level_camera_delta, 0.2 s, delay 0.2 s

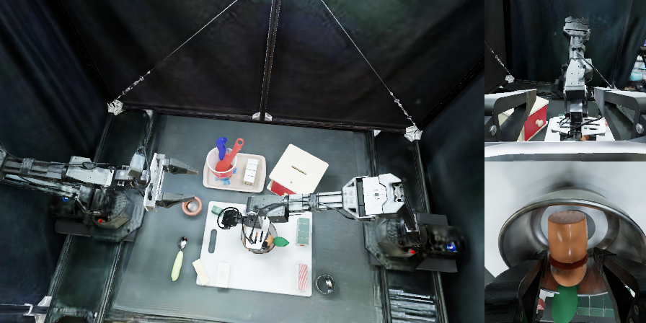R 85 1024 221, 18 97 -18, 24 14 96, 49. L -119 751 302, 100 -2 -6, -6 -8 -99, 63. Camera 1056, 1 90 44, 100 -1 0

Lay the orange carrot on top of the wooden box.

R500501500500500501474 L500500500
